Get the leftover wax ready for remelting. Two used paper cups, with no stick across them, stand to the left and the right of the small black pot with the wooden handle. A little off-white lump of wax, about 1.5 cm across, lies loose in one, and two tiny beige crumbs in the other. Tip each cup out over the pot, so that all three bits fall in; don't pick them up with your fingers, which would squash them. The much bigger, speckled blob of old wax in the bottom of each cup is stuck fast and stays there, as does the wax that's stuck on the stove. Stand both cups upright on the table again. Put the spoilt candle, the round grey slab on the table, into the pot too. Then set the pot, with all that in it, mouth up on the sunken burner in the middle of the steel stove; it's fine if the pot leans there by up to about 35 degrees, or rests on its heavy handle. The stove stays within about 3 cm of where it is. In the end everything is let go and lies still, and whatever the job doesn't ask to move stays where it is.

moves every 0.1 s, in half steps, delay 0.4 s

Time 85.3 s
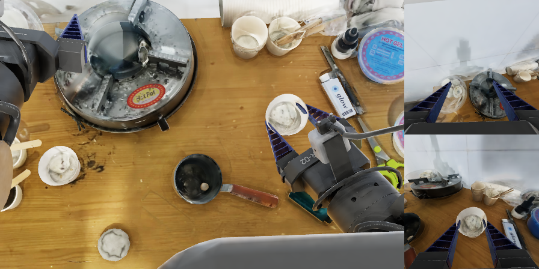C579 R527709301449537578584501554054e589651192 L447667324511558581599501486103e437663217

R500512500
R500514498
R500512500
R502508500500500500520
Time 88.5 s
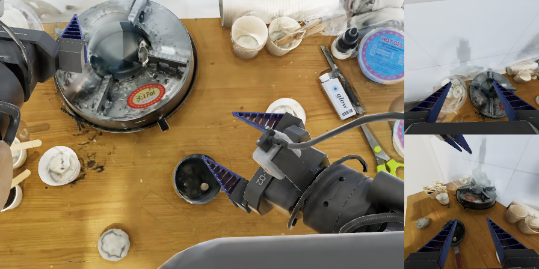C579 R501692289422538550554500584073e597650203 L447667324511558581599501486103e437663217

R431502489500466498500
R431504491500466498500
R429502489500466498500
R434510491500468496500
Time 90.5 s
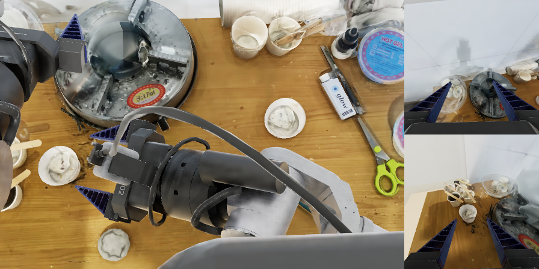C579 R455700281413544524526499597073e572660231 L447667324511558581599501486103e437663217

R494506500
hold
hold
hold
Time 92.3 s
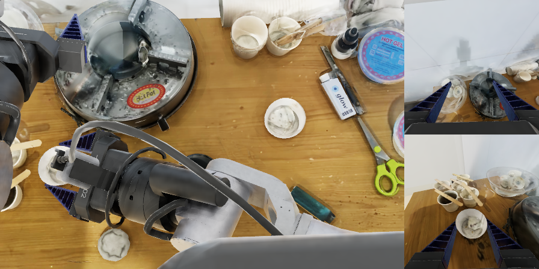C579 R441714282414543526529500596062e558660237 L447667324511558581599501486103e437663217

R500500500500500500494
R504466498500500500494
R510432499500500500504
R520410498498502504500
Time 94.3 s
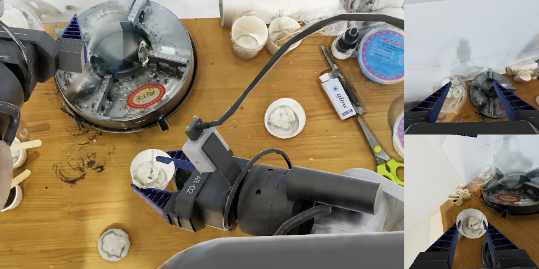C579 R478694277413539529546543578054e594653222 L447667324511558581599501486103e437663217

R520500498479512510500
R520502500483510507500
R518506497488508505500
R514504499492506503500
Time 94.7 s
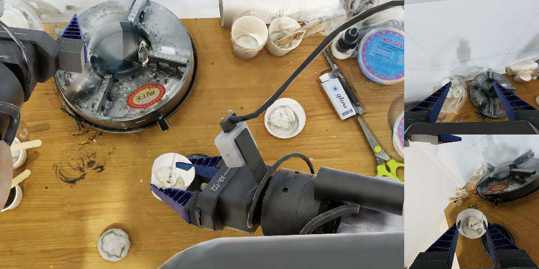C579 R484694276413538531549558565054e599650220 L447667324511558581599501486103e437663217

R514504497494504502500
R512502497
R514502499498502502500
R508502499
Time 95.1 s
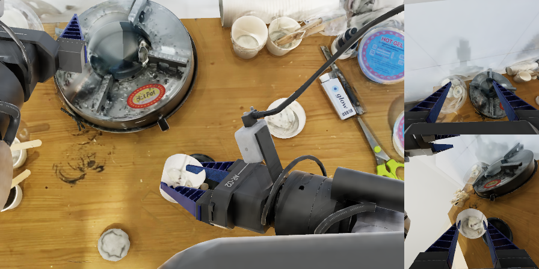C579 R487695276413537533549567556054e602648218 L447667324511558581599501486103e437663217

R504502498e498502494
hold
hold
hold
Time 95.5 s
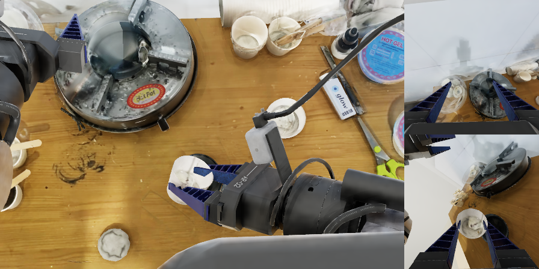C579 R490695275413537533550569553054e604647218 L447667324511558581599501486103e437663217

hold
R498500500469512512500
R498500500440524524500
R502502502421534530500
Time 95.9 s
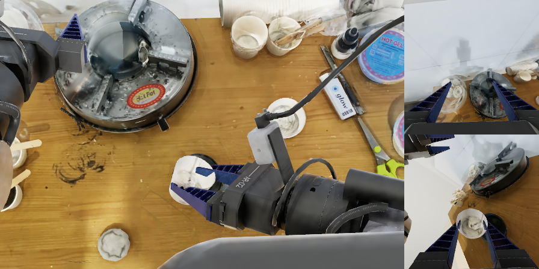C579 R490696275413537534550569553054e603647217 L447667324511558581599501486103e437663217

R504504500411538533500
R504504500409540535500
R504504502409540533500e473516464
R502504502415536532500e473516466
R502502504421534530500
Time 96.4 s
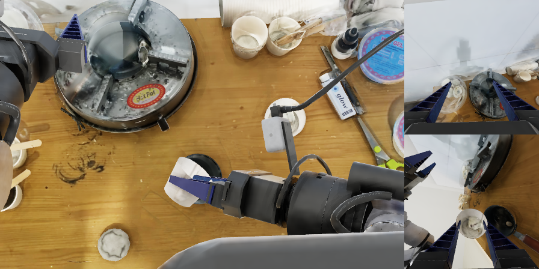C579 R490695275413536533540591505054e601648215 L447667324511558581599501486103e437663217

R502504502432530525500
R502502500442526522500
R502502500452520518500
R502502500461518515500
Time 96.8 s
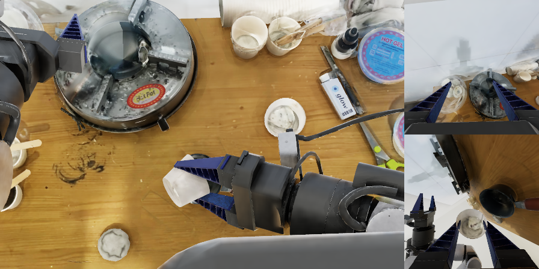C579 R490695275413536533510579439054e597651209 L447667324511558581599501486103e437663217

R502502500479510508500e491504487
hold
hold
hold
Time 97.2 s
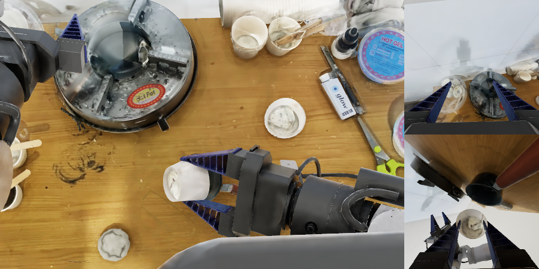C579 R490695275413536534487548413054e596652206 L447667324511558581599501486103e437663217

hold
hold
hold
R500500500539484485500
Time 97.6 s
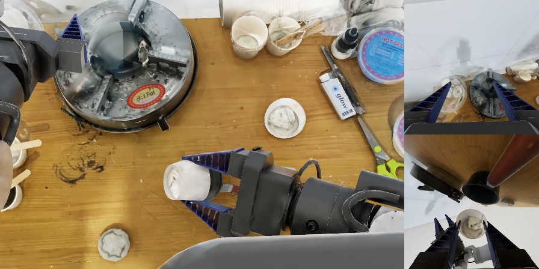C579 R490695275413536534483543411054e595652205 L447667324511558581599501486103e437663217

R500500500579468470500
R500498502589462465500
R498496500589462465500
R498496500591460465500
R498496500591462465500
R498494502591462465500e506498506
R496494500591462465500e506496504
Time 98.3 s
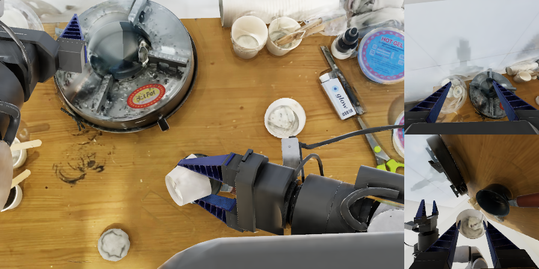C579 R491696275413536534513583445054e596652207 L447667324511558581599501486103e437663217

R498494500591462467500
R498496498591460465500
R498496500591462465500
R496494498591462467500
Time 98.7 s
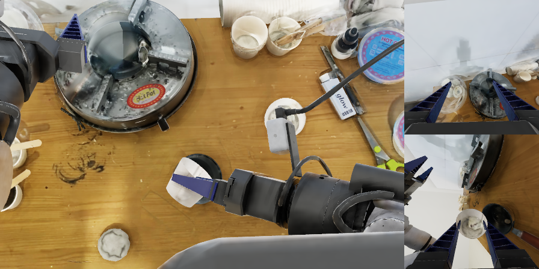C579 R491696275414537534544588516054e598650210 L447667324511558581599501486103e437663217

R470492500552476480500
R444488504514492495500
R431482511504496500500
R433488511506496496500
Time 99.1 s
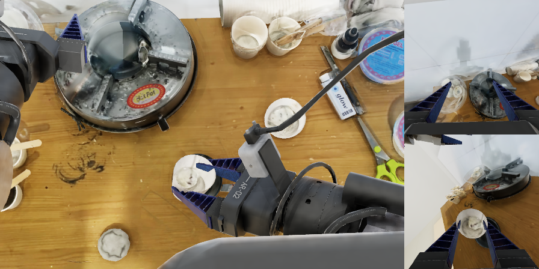C579 R491696276414537535549542577054e600649213 L447667324511558581599501486103e437663217

R433492513510494495500e431534507
R433494511511492493500
R433500511511490491500
R431498509511490493500
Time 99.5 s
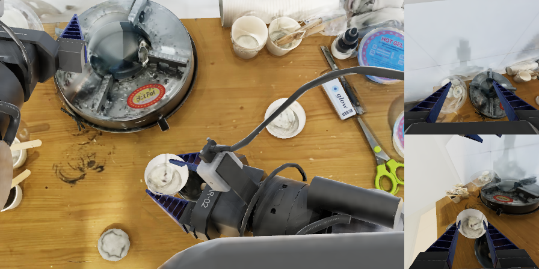C579 R480694276413537533544526586054e592654214 L447667324511558581599501486103e437663217

R433500509513490493500
R431502509513488493500
R431504507511488491500
R433506509513490491500
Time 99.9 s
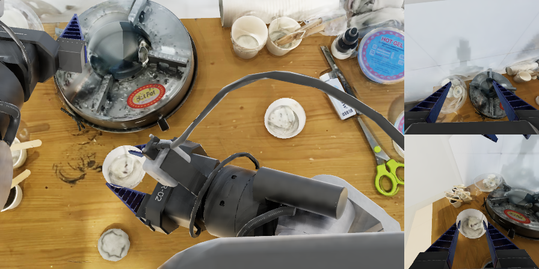C579 R466694279414539531540517590054e579660217 L447667324511558581599501486103e437663217

R439520507511492493500e462496549
R447536506508492495500e472492554
R466550503506494496500
R482554501504496498500
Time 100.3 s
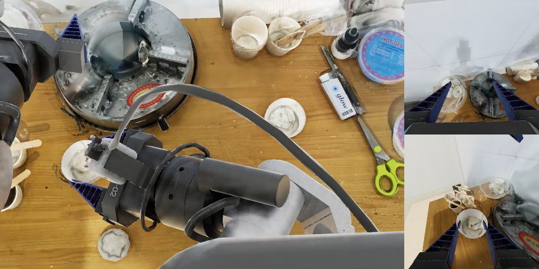C579 R452694281414542528534507594054e567662224 L447667324511558581599501486103e437663217

R492544501
R494532502
R494528502e498494524
R496528500e502492526
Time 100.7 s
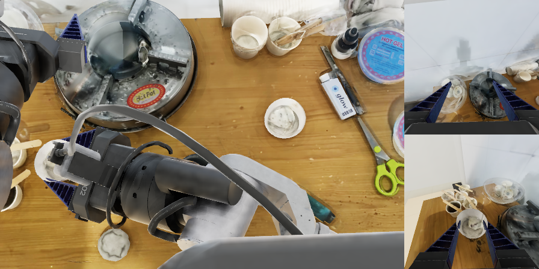C579 R443702282414543527530501595054e561661231 L447667324511558581599501486103e437663217

R500522502
R500518500
R500512502
R500512500
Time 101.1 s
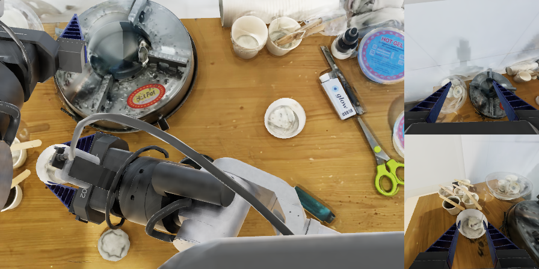C579 R442709282414543526530501596054e560661234 L447667324511558581599501486103e437663217

R498510500
R498512500
R498508502e499494516
R498504502500500498518e501496514
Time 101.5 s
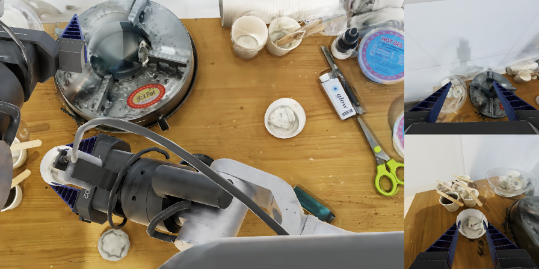C579 R442712282414544526529500596054e560660236 L447667324511558581599501486103e437663217

R502504500502500498518
R502500500500500500512
hold
hold
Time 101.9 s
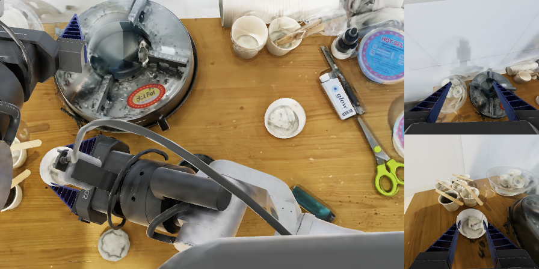C579 R441714282414543526530501596056e559660237 L447667324511558581599501486103e437663217

hold
hold
hold
hold
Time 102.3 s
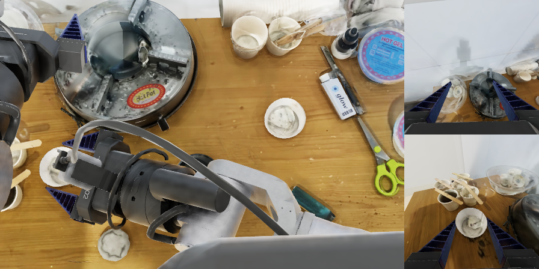C579 R442715282414544526530501596070e560659238 L447667324511558581599501486103e437663217

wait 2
R508474497
R519446493
R527432492 Le460492497
R531432490 Le448488496
R523454494
R527458494e534494505
R541458491500498498500e546490507 Le470490498
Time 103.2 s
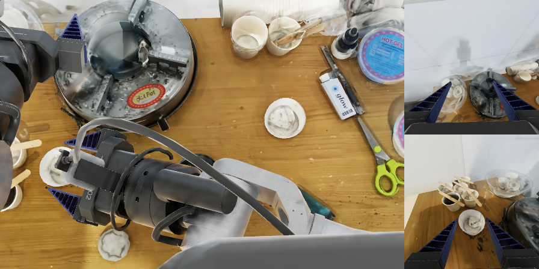C579 R444708281414544526529500596070e563660236 L446667324511558581599501486103e436662217

R551462488 Le464488499
R559472490500498498500
R567492491498498494500 L504512474
R567496491500496496500 L506524448500504500500
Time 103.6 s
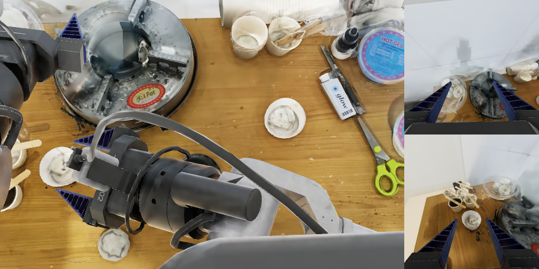C579 R451698279414544526529501596070e571659235 L446667324510558581599501487103e430661217

R569500491500496496500 L509532434498508502492e478490422
R569500491500496496500 L509530432496512502492e472482424
R567498493500496496500 L507530432494516504491
R567502493498496494500 L505530434496516504495
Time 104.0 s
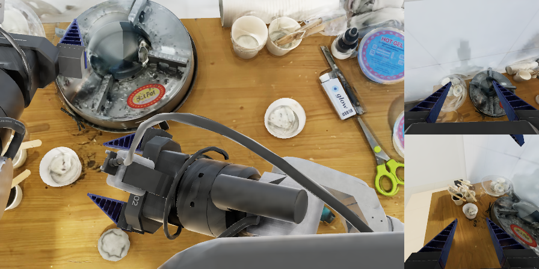C579 R463694277415546524527500596070e583655235 L447668321511558581599501486103e426660213

R567502493498496496494 L505530436496518504494
R567498493500496496494 L505532434494520504500
R569502491500496494490 L503532436494518504494
R567500491500496496493 L505534436496518504495
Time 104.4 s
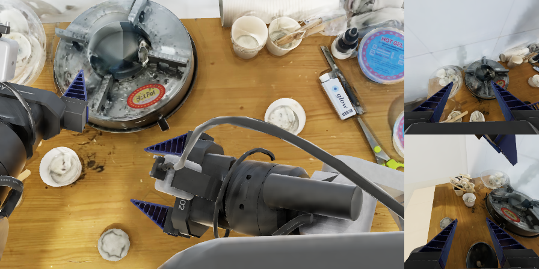C579 R477694275416549521524500597070e597648236 L449674308518560578597502476094e421656197

R567502491500496496492 L507534436496520504493
R567502491500496496495 L507536436494518504495
R567502491500496496493 L507538436494518504494
R567502493500496494495 L511538437494520504500
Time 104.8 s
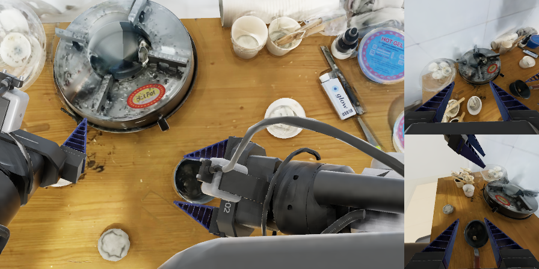C579 R491694274417552518522500598061e608638236 L451681295527563573593503462087e416648184

R559502492498496494493 L511540437492520503494
R551502494498496496495 L511540437494518504495
R540502495500496496500e513452513 L511540439494518504493
R538504497500496494500e509460511 L513540437492520503495
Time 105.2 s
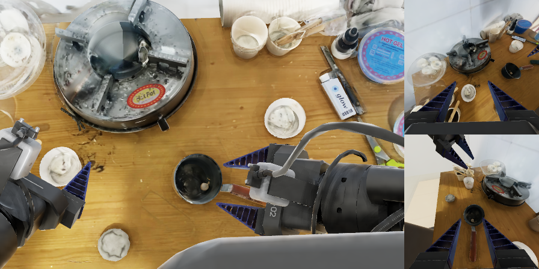C579 R505695272418554516519500598052e617624238 L453687282536566566586504449079e412639174

R532504496498496494500 L512536445494520504500
R528504500500496494500 L512534451494520502500
R524502500500496494500 L509528459494520502500
R522502500 L505524464494520504500
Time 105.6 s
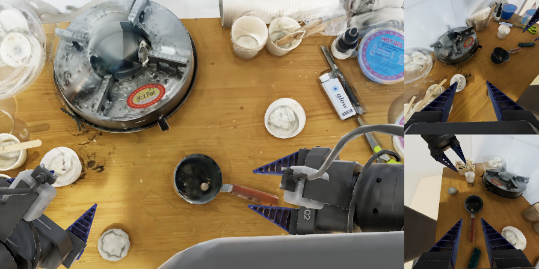C579 R515695270419557513516500599046e621612241 L456695270543569558578504437071e407630169

R520502498500498496500 L506518472496520504500
R522504498498498496500 L506516478496520504500
R522502498 L505514482496520504500
R522504500 L503512482496520504500
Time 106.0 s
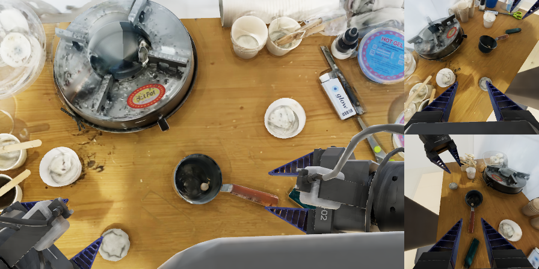C579 R520695270421560511513500599046e622607242 L458701260550572548568502426070e401624171

R514504499 L503510484496516504500
R506504500 L503510488496510502500
Re503514482 L503508490498508500500
Re504518478 L501508490
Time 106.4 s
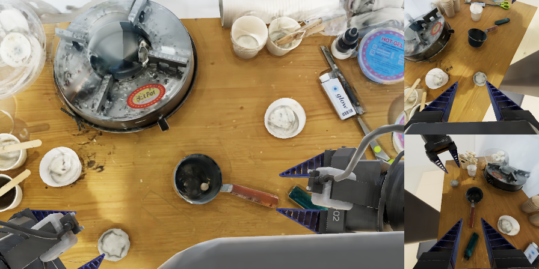C579 R524695269421561509512500599046e623605240 L459704256554575538556501417070e396621176

L501506490500504502500
L503506490
L503506490
L502504494
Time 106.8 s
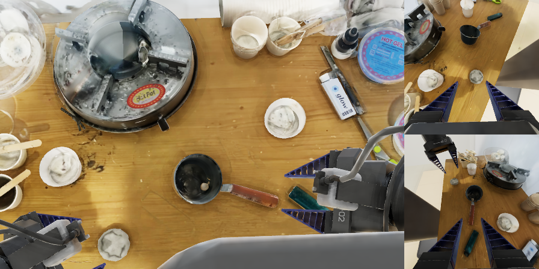C579 R525695269422562510512500599046e624606237 L460705253556576533550500413070e394620179

Re501508492
Re501506492
hold
hold
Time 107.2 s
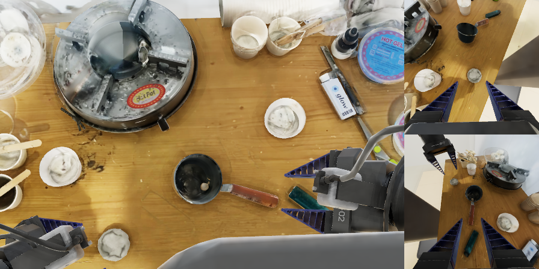C579 R525695269422561510512500599046e624607236 L460707251556577532549500413070e394620179

hold
L516518503
L532538506
L534542507
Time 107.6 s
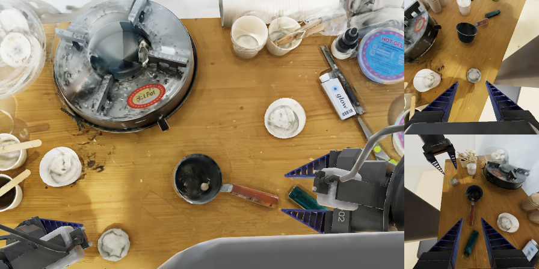C579 R525695269422562510512500599046e624608235 L460707251556577532549500413070e394621179

L525538508
L517534507
L514532505e505524518
L506518502498502500460e499510516
L502506500498502500460
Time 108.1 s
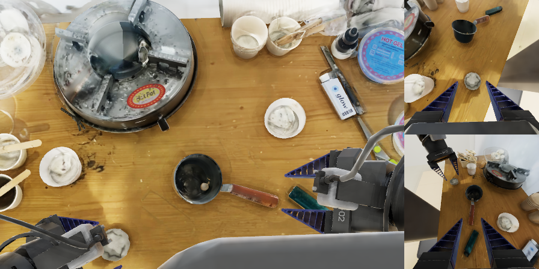C579 R525695269422562510512500599046e624608235 L465713253556577532549501413070e398628179

L498500502500500500460
L498500502500500500460
L498500502500500500460
L498500502500500500460
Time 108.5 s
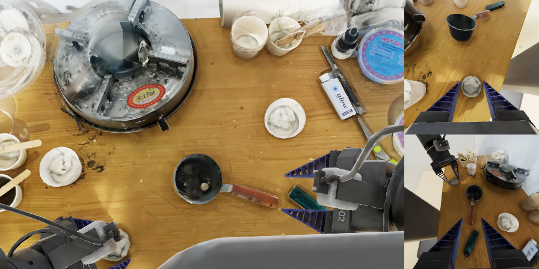C579 R525695269422562510512500599046e624608235 L468718253556577531548500412051e400633181

L505472510
L514442521
L526434530502500502490
L532444532
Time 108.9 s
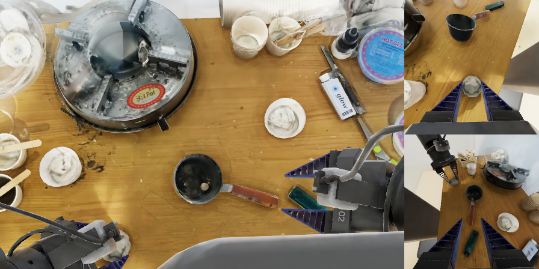C579 R525695269422562510512500599046e624608235 L468718253557576531548499412045e400633181

L544454533504502504490
L547462536504502506490
L558470534504502504490
L558478534504502506490
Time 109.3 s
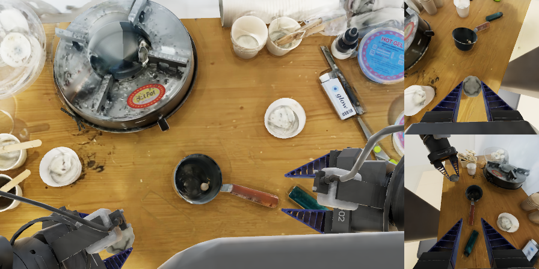C579 R525695269422562510512500599046e624608235 L471709257556577530549499413045e401635183

L558484530504502506490
L556486532504502506490
L546492526501502508490
L540496523501502508490
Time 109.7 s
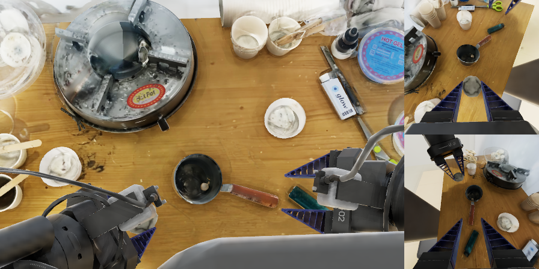C579 R525695269422562510512500599046e624608235 L480703264552580531548503413045e407645190

L533498519501502508490
L529498518501502508490
L523500514501502508490
L519502511503502508490
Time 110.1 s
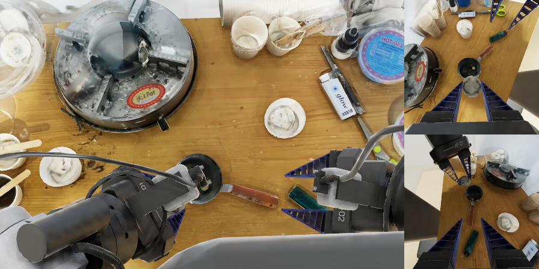C579 R525695269422562510512500599046e624608235 L490701269547582532547508412045e417655199

L517502511501502508490
L517502509501502508490
L510500507
L508502503
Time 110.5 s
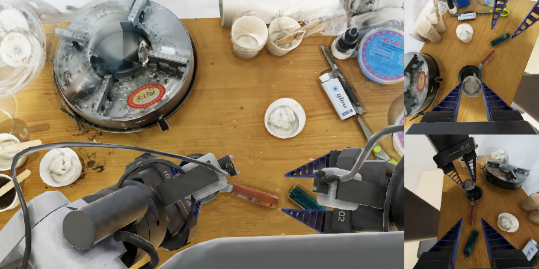C579 R525695269422562510512500599046e624608235 L496701273543584533546512412045e424659207

L508502507500500502490
L510502507
L510502507500500504490
L508502507e500500526
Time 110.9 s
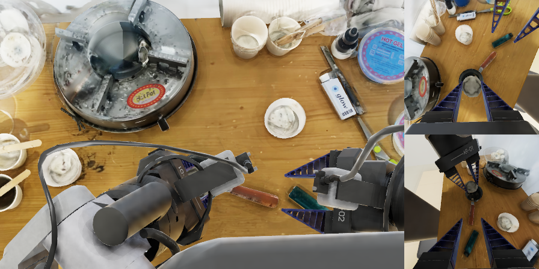C579 R525695269422562510512500599046e624608235 L498701274539586534544515411045e428661210

L512500507e496498526
L504502504
hold
hold
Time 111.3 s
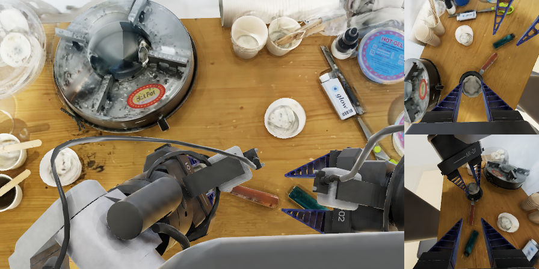C579 R525695269422562510512500599046e624608235 L500702276538586534544515411045e430661213

hold
hold
L496518502
L492536503
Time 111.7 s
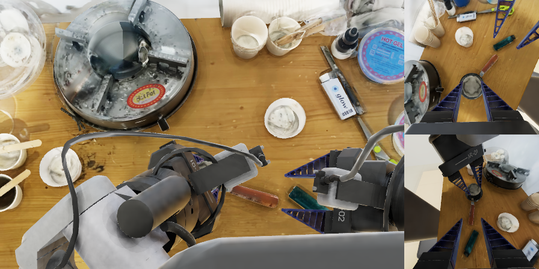C579 R525695269422562510512500599046e624608235 L501702276537586534544516411045e429661215

L488538499
L488530499
L494516500502500500514
Re501508490 L496506498502500502511
Re501508490 L498502498500500500509
hold
